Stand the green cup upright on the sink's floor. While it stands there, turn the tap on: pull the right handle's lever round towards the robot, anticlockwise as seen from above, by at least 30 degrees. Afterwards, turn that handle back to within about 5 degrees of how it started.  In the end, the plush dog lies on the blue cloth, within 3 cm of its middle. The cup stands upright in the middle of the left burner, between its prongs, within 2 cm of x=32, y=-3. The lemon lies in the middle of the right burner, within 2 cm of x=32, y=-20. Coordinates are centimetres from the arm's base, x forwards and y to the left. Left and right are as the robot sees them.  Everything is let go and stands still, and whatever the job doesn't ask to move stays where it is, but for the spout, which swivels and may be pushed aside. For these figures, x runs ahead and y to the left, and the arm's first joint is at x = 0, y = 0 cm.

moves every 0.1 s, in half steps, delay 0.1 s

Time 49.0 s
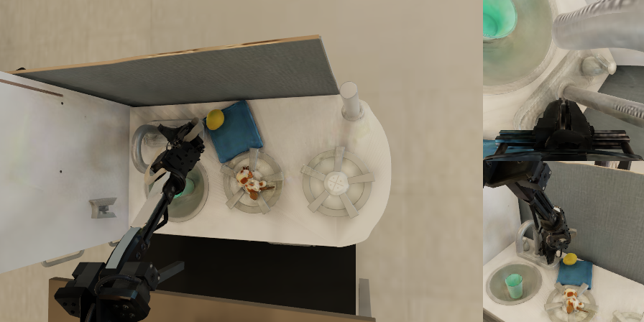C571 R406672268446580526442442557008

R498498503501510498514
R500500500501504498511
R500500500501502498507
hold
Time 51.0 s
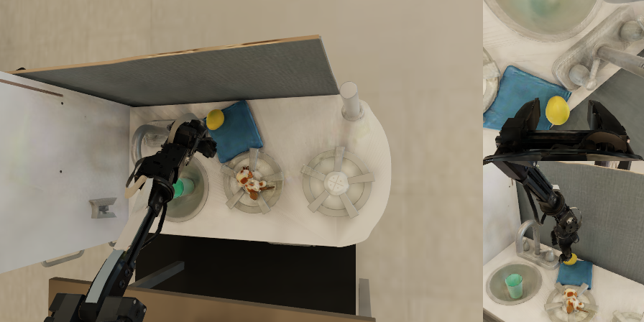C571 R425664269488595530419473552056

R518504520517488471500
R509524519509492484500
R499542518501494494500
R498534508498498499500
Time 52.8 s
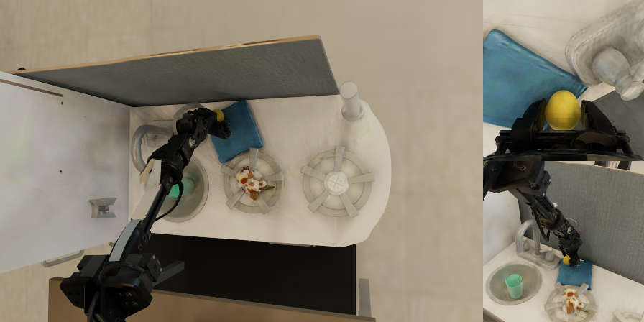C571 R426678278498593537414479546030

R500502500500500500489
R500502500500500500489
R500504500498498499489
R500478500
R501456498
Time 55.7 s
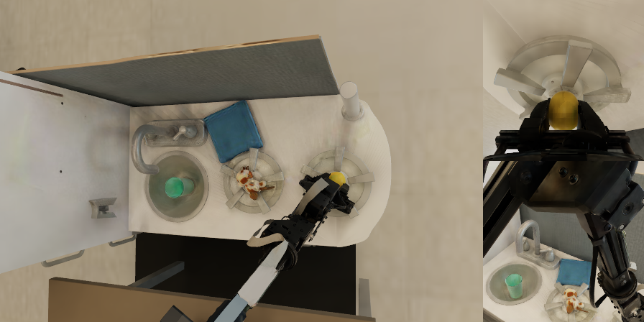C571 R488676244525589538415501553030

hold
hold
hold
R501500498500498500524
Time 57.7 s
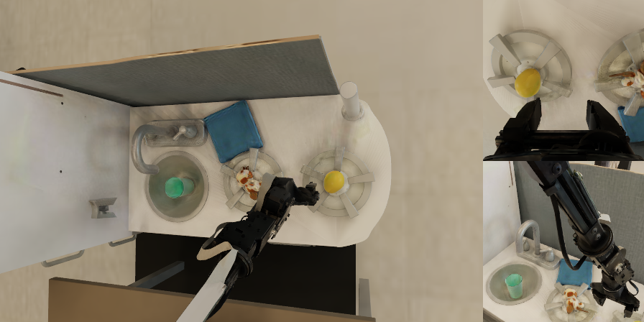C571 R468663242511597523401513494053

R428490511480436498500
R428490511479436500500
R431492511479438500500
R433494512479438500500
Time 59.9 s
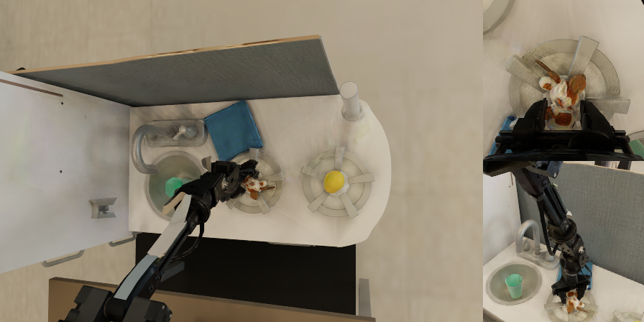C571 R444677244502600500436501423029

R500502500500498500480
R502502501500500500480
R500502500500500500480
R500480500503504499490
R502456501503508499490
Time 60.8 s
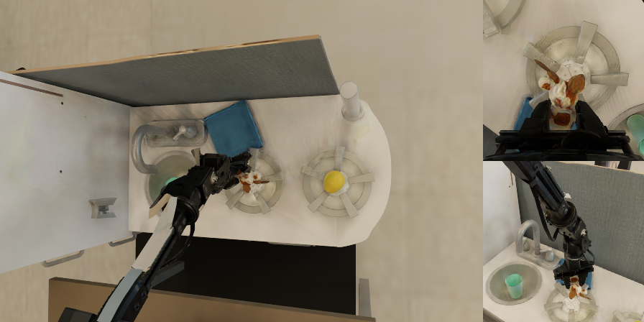C571 R442665255502600508429507430028

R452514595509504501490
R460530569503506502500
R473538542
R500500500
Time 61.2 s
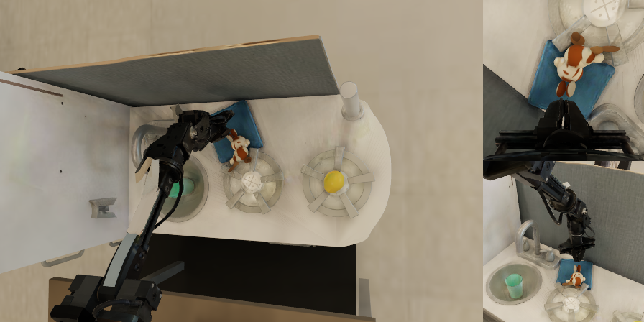C571 R434668272501599514426510433006

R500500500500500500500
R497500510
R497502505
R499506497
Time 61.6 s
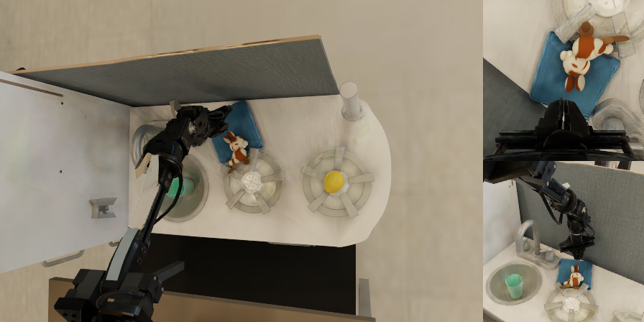C571 R434667272501599515426511433006

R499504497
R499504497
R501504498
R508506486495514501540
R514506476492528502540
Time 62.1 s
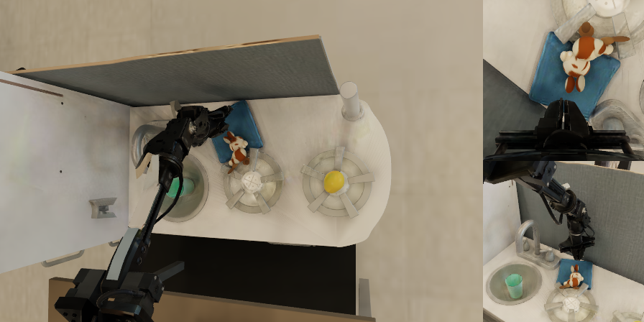C571 R434668272501599514424510436020

R517506466489538503536
R524510456486544504518
R531500463488538500507
R532496470491530499500
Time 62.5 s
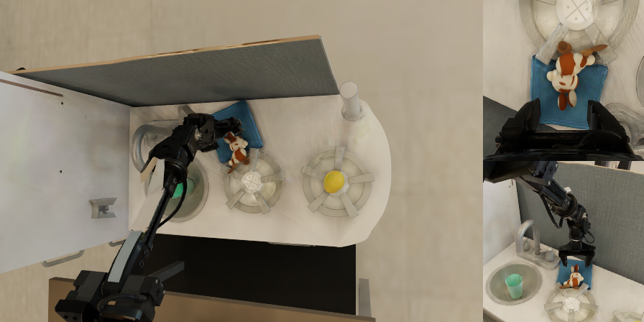C571 R438669266502600507409504458056

R515500483496516500500
R498504492
R496504495
R499502495
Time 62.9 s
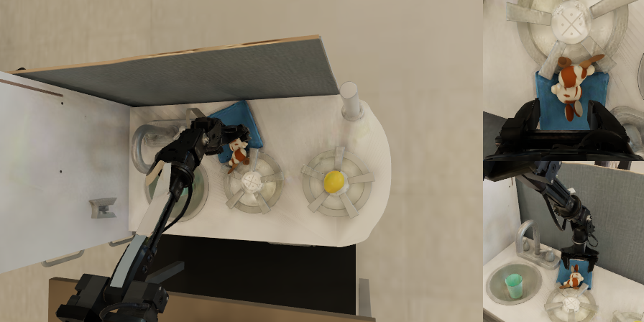C571 R439669264502600506406504465056

R500502496
R502502497
R500502496
R500500496
R501502494
R501502494
R500502496
R501502494
R500502496
R500502496
R500502496
hold
R500502496
R500502496
R500502496
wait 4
R501520498
R499538497
R499546497
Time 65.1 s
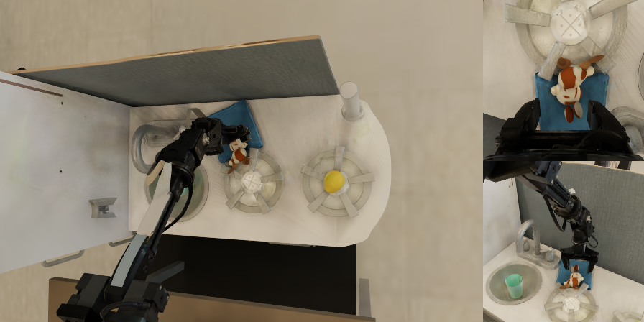C571 R439672263502600504406503466056

R501544498
R502540501
R501534505
R500520504502498501460
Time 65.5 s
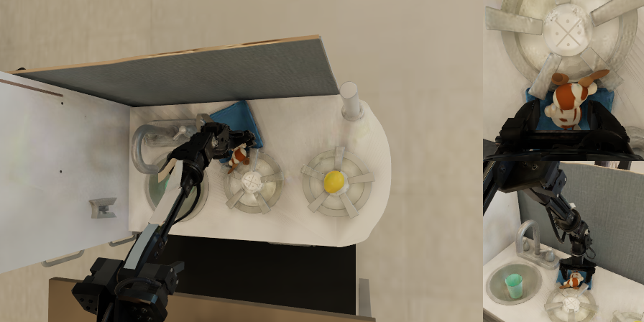C571 R439680262502600502406502465056

R501504503502500501460
R500502500500500500466
R500502500500500500477
R499502502502500501477
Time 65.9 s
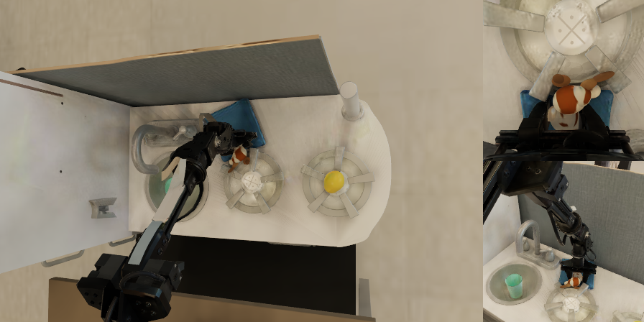C571 R440680263502600503406503465031

R500502500500500500477
R500480500
R500458500
R488462528509496501490
R479472552516494500490
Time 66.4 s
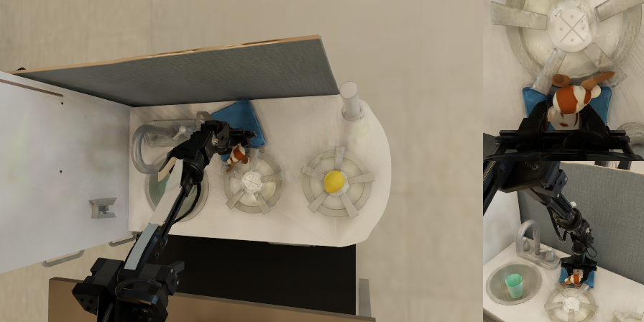C571 R440675264502600505406504465031

R476500553513494501490
R473520547511492502490
R481542521504494500490
R484550507
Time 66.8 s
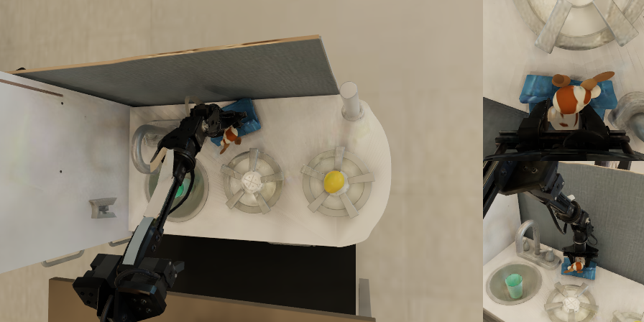C571 R436675274502599514408507462031

R494538494
R503522490496500500490
R502518492
R500520493
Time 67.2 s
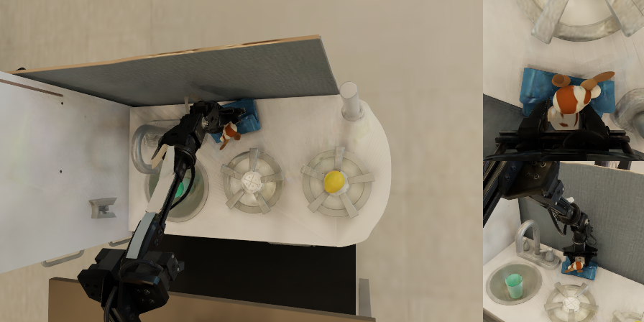C571 R436676275501599515408507462031

R500520493
R499522490
R500522488
R499520490
R500518493
R500520493
R500520493
R499520490
R500520488
R502522489
R498520492
R500520493
R501520491
R502520489
R499520490
R500520493
R501520491
R501518491
R500520488
R499520490
R501518491
R500518493
R500518493
R499508490
R501496491
R502494485
R503490479496500500490
R503494471493498500490
R503498471493496500490
R506502471494498499490
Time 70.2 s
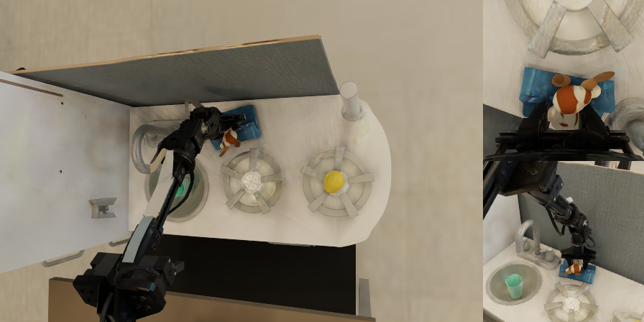C571 R436676270502599511408506461031

R503502471496496500490
R501502482
R500498496
hold
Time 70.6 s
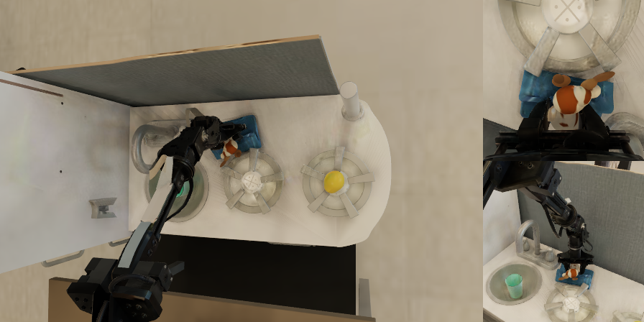C571 R436676266502600507409505459031

hold
R498488499
R500476500
R501470503
R500468504
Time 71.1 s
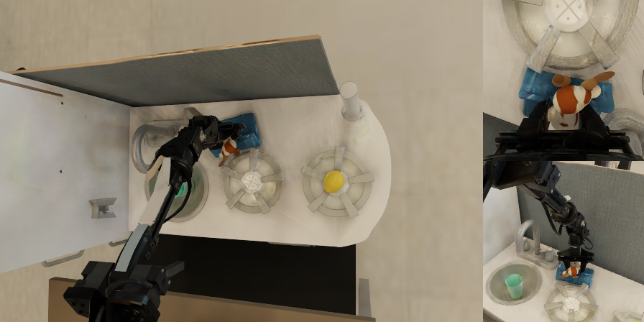C571 R436673267502600508409505459031

R498480503
R499492502
hold
hold
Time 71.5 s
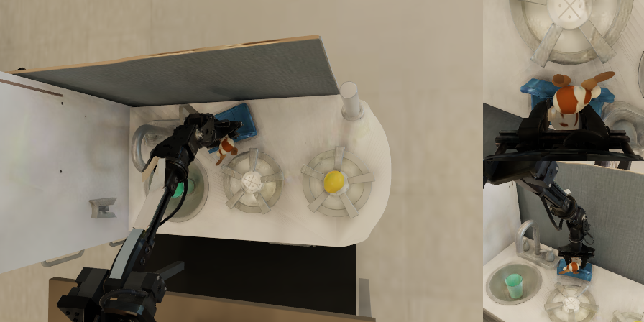C571 R436671267502600509409505459031

hold
R503496488500502500490
R507494476
R507496476
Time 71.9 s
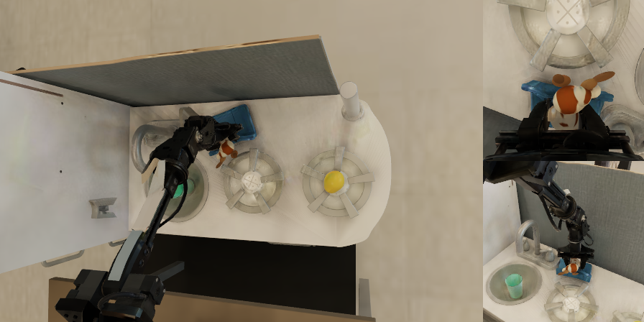C571 R436671264502600506409504459031

R511498481502504501490
R508508491
R503518502
R499522509
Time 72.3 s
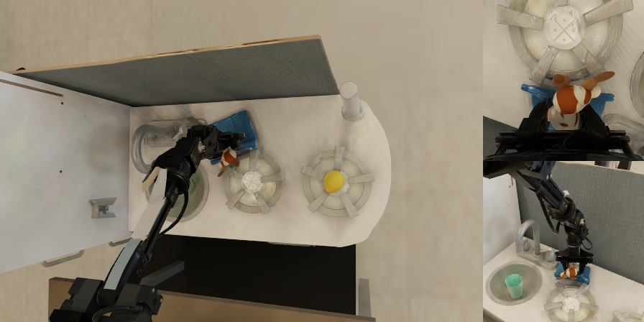C571 R437671262502600507408505460031

R496520514500500500490
R494518515
R493512519
R493514519502498501490
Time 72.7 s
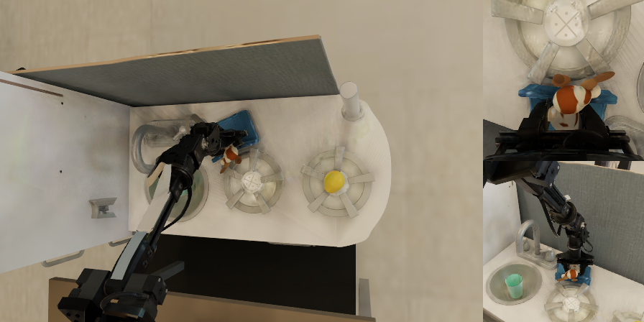C571 R437674264502600508408505460031

R494514518
R497512510
R497512501
R497510498
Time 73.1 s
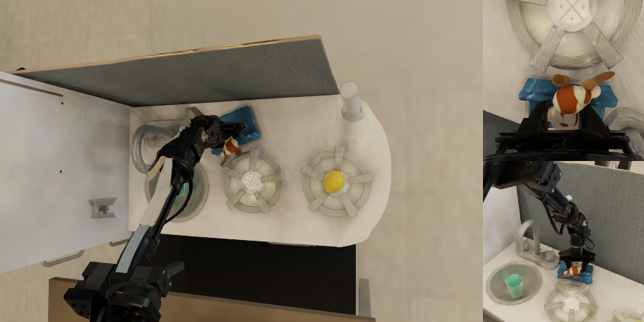C571 R437674267502600509409505460031

R499508497
R499508497
R498510496
R497508498
R499508497
R498508499
R498508499
R499508497
R499510497
R499510497
R499508497
R498510496
R499508497
R499508497
R499510497
R499508497
R499508497
R499510497
R499510497
R499510497
R498508499
R499508497
R497500501
R497490505
R495484509496502500490
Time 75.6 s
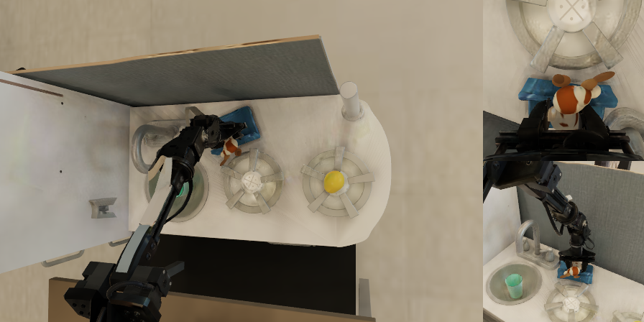C571 R437674267502600508408505460031

R494478515
R499486506
R500498496500502500490
R504504489500504500490
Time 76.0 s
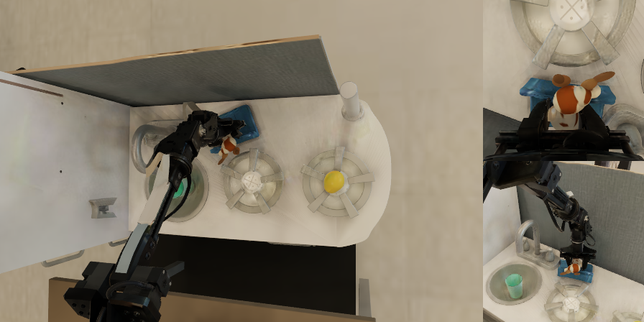C571 R437672268502600506408504460031

R507510483500506500490
R509514480500506500490
R512516484500506500490
R508516491
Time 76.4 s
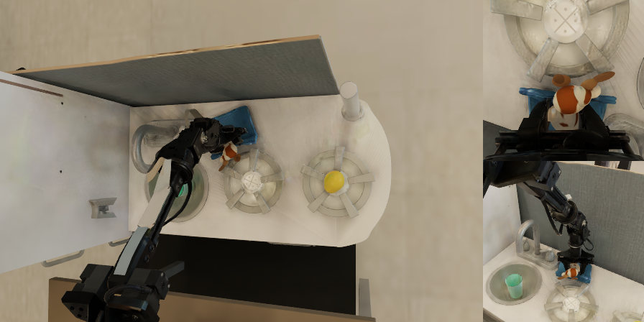C571 R437674263502600504408503462031

R506520494
R505516496
R502510497
R502510497
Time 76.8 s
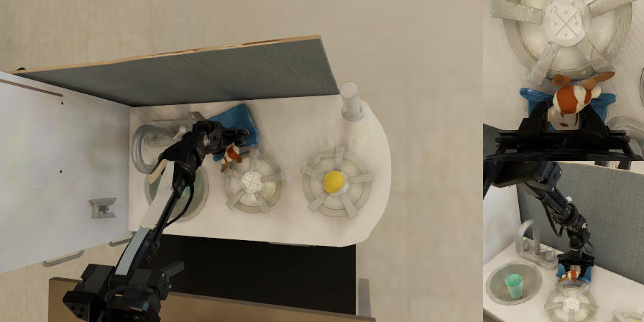C571 R438675263502600505407504462031

R503508499
R501506498
R504506498
R501508498
R503506499
R501506498
R501506498
R503506499
R500506500
R503506499
R503506499
R501506498
R501506498
R501508498
R501506498
R503506499
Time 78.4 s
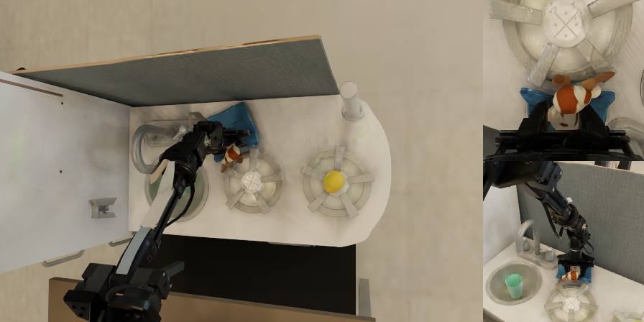C571 R438675263502600505407504462031

R500504500
R503504499
R503504499
R501504498
hold
R501504498
R503504499
R503512499
R505520496
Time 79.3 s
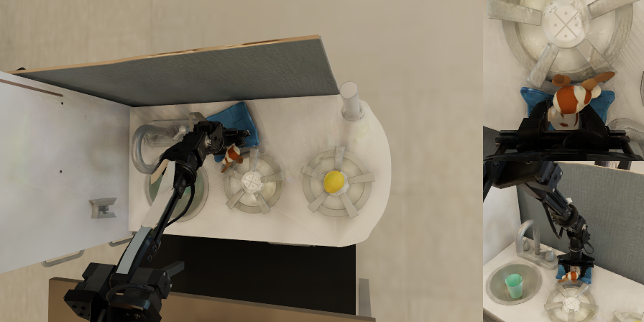C571 R438676263502600505407504463031

R506524494
R505524496500502500490
R503514499500502500518
R503506499500502500518
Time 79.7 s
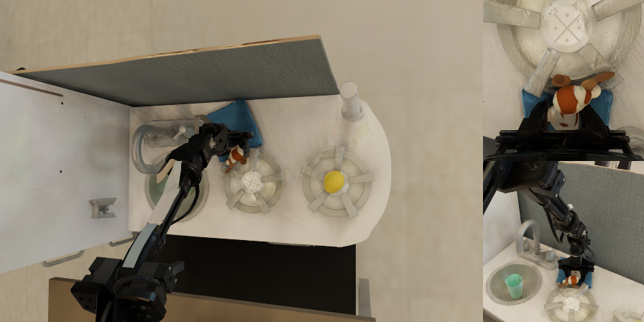C571 R438679263502600505407504463034

R501508498497502501513
hold
hold
hold
